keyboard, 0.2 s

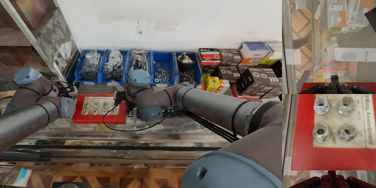R -61 719 340, -20 98 1, 1 -1 100, 0. L -365 715 341, 20 98 1, 0 -1 100, 0. Camera 759, 1 84 54, 100 -1 0

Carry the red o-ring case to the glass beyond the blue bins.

R> r16 s9 L> r16 s9
